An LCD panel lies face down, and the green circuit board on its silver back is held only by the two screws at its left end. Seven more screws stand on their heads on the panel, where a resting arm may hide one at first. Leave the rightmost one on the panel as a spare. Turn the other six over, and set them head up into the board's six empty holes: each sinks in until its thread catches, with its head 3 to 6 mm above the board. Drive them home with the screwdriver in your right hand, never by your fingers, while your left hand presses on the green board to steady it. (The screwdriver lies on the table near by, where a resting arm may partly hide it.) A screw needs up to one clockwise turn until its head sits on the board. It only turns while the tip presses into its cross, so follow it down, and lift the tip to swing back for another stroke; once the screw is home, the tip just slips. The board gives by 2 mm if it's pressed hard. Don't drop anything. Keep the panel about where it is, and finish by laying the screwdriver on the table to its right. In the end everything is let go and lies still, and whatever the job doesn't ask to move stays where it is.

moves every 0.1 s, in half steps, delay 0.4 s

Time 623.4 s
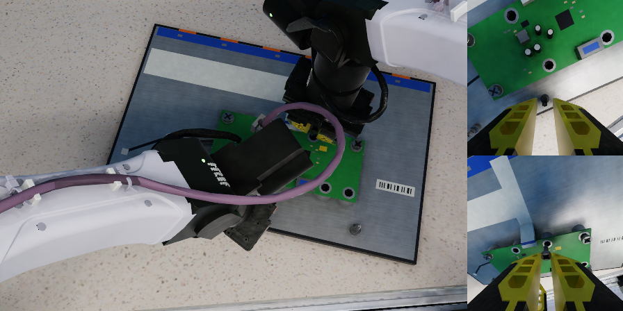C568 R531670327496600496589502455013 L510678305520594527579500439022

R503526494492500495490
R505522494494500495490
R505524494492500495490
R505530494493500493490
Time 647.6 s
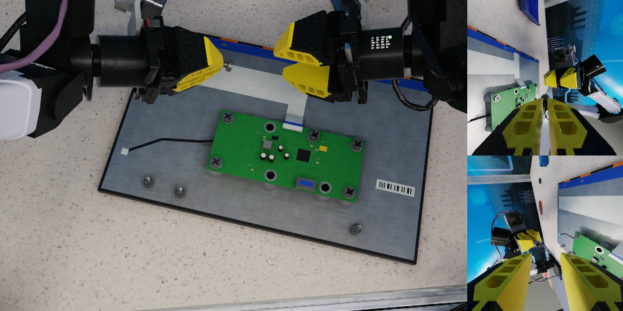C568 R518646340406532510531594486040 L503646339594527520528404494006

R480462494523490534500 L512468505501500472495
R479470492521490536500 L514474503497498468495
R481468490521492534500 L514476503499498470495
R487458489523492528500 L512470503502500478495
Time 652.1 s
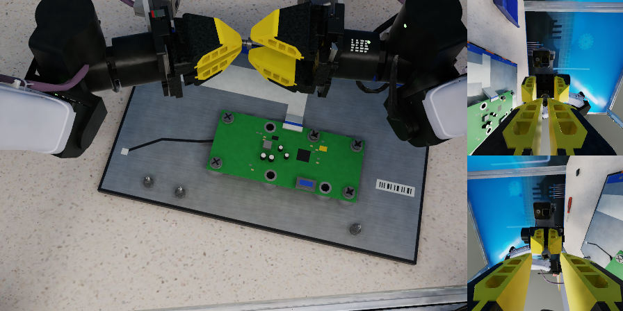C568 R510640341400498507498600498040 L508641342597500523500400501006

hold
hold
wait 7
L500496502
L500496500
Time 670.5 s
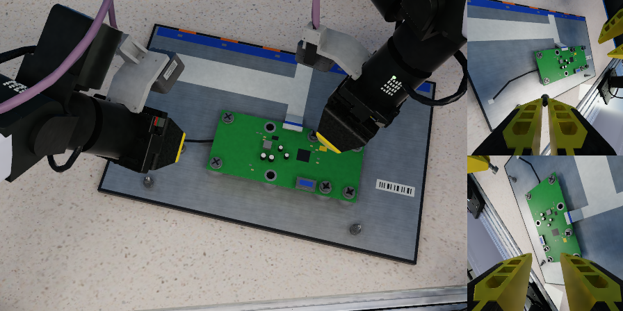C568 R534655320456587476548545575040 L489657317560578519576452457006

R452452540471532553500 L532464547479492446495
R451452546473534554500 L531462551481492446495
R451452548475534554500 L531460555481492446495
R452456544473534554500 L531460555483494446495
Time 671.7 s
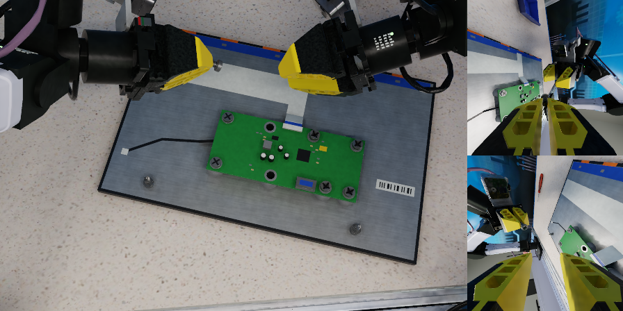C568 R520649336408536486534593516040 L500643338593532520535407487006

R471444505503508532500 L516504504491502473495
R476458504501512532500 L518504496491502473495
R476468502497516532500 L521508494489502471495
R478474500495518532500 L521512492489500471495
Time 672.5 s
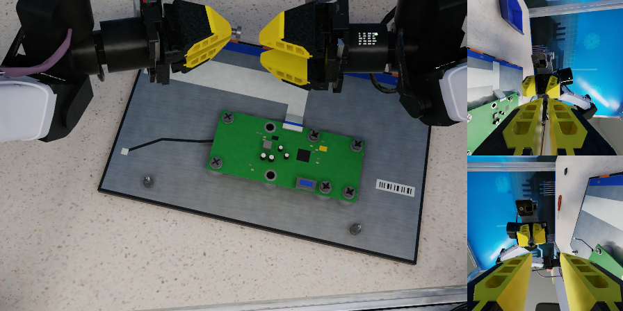C568 R512644342400508503508600497040 L505639345597507525508400498006

R499482490509502507500 L497522494
R499486490510502505500 L497524494
R499488488510500505500 L497526494
R499488488510500505500 L497526494
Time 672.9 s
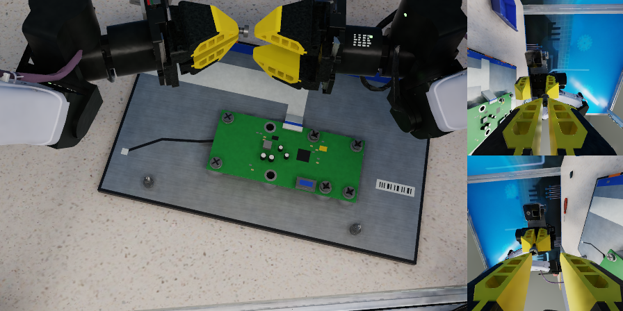C568 R511642343400501508501600495040 L507638344597501524501400500006

R499490488510500505500 L497526494
R499490488510500505500 L497526494
R499492488510500503500 L497526494
R499492488510500503500 L497526494
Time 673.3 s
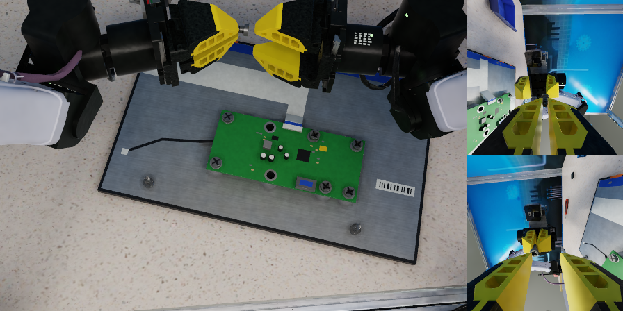C568 R511641344400500508500600495040 L507637345597500524500400500006

R499494488510500503500 L497526494
R499494488510500503500 L497526494
R499494488510500503500 L496526496
R499494488510500503500 L498520498
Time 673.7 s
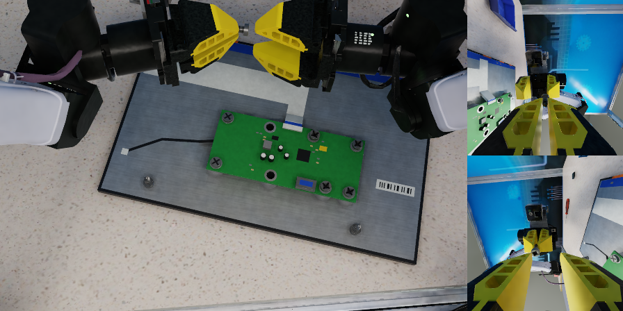C568 R511641344400500508499600495040 L507637345597500524500400500006

R499494488510500503500 L498510498
R497492490510500503500
R499490494508500503500
R498490498508500503500
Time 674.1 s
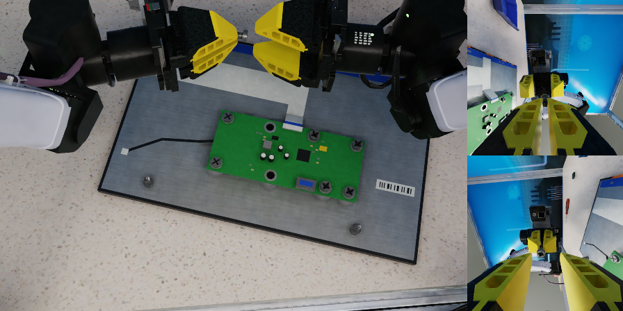C568 R511641344400500508499600495040 L506640344597500524500400501006

R500492498
R500494500
hold
hold
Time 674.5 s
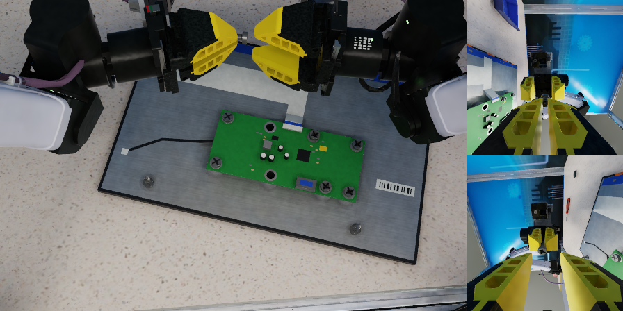C568 R511641342400499508499600497040 L506640344597500524500400501006

hold
hold
hold
hold
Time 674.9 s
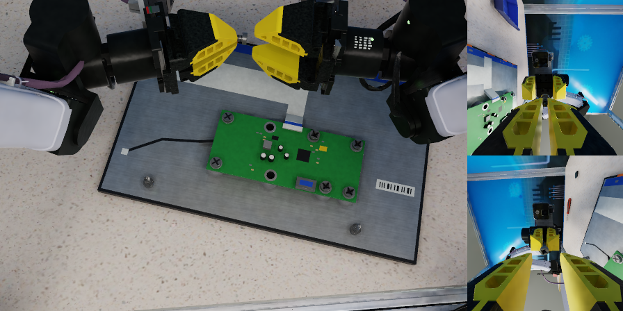C568 R511640342400498508498600498040 L506640344597500524500400501006

hold
hold
R496500496 L504500496
R495500493 L511500493500502500495
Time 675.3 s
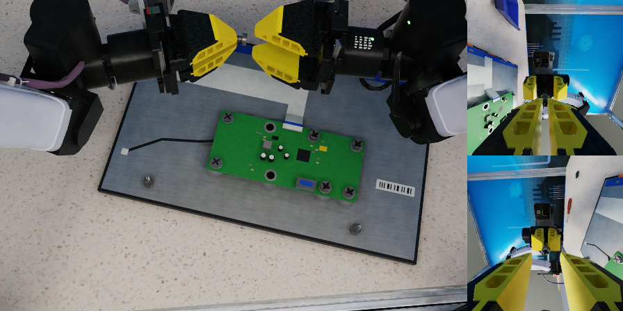C568 R511640342400498508498600499040 L506640344597500524500400501006

R491500489500496500500 L513498491
R495500493 L513498491500504500495
R498498496 L511498493
L506498497
R500498498 L506498497
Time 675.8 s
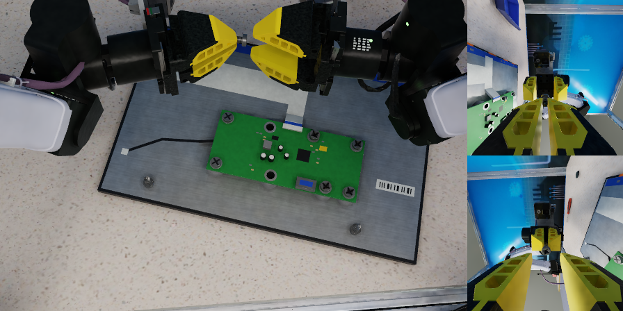C568 R510640342400498508498600499040 L507641343597500524500400501006

R500496498 L506496497
L506496497
L506496497
L506496497
L506496497
L504496496
L504496498
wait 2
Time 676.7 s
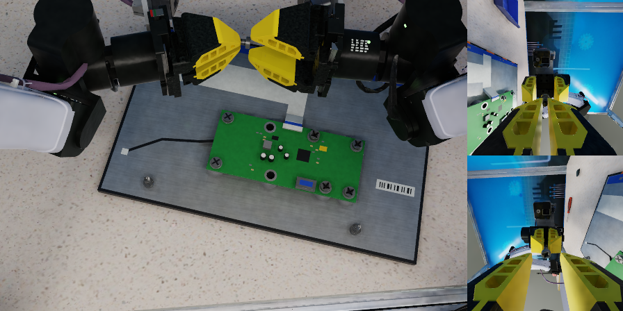C568 R510640341400498507498600499040 L508641342597500523500400501006

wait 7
R500498500500500500460
R500498500500500500460
R500498500500500500482
R500498500500500500488
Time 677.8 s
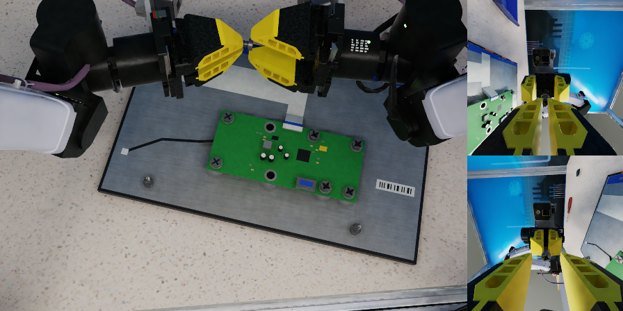C568 R510640341400498507498600499040 L508641342597500522500400501006

R500498500500500500488
R500498500500500500488
L500498502500500500517
L500498502500500500517
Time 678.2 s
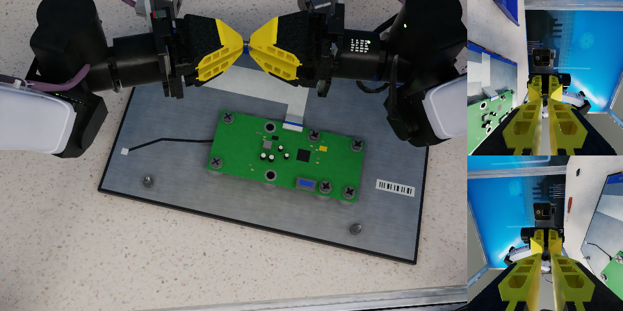C568 R510640341400498507498600499013 L508641342597501522500400502006

L500496502500500500513
L500496502
L500494502
L500492502
R508500501495502485490 L484494496511504513500
R518502500491506469490 L471496491517506528500
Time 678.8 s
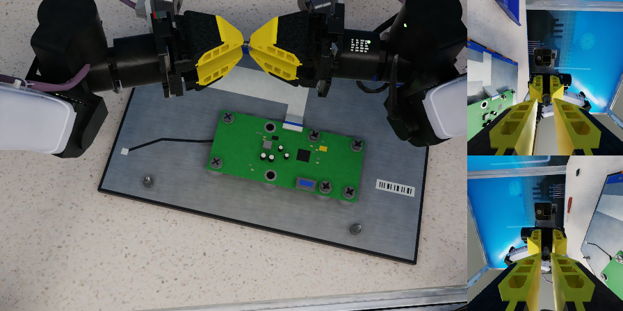C568 R510640341400498507498600499013 L508641342597501522501400503022

R528504497488508457490 L454498481526510541500
R534516499487510450490 L442506474530514547500
R540542502481514444490 L435532466525516553500
R544568498474518437490 L438552452521520554500
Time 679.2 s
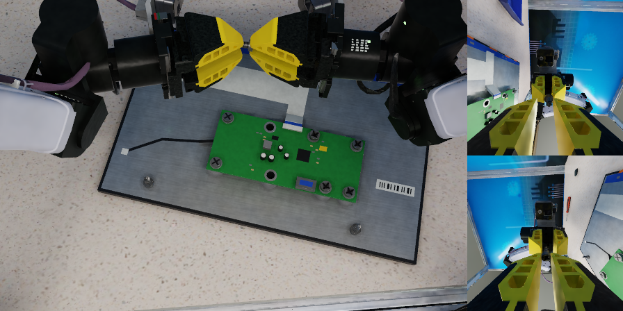C568 R510640341400501507501600497013 L508642342597504522504400503022

R539580488472518435490 L445558441519522554500
R534576483474516435490 L446556439521520554500
R526570480478514438490 L447550441523518554500
R516566477480512438490 L447546445525518555500
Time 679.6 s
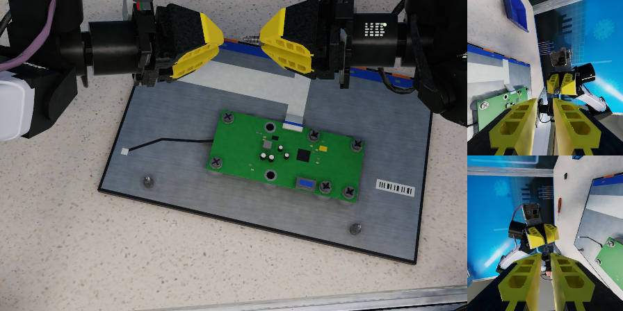C568 R513635339403520510520598496013 L501640340595522521525404488022

R510562477482512438490 L449546449527518555500
R510560483482514438490 L452546451527518553500
R511562487482516438490 L458548452527518553500
R513568491480516438490 L461552448525518553500
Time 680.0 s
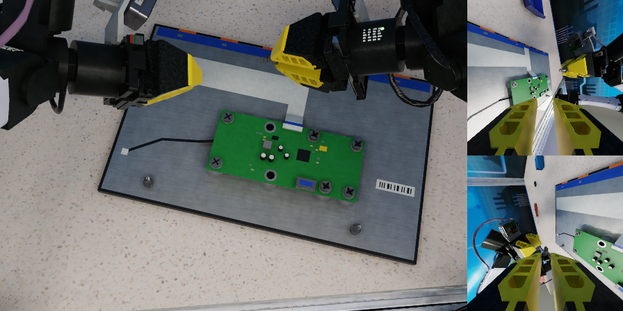C568 R516643337413548513546587483013 L494647332588545516548415477022

R515580493476518435490 L465564442523518554500
R517582492474520435490 L463570444521516556500
R519578494476522435490 L464570452521514554500
R523570492478520440490 L466564461519514550500
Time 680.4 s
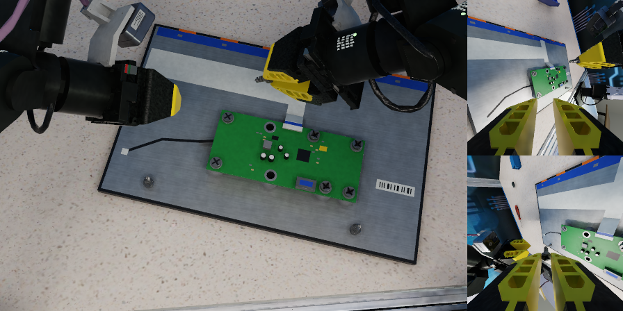C568 R515647334428569513565572478013 L488652326575564519566434463022

R525560494483518450490 L468552473516510540500
R527556495483518452490 L474546479515508536500
R527552495484516454490 L477540484515508532500
R520548496484514458490 L483536486513508529500
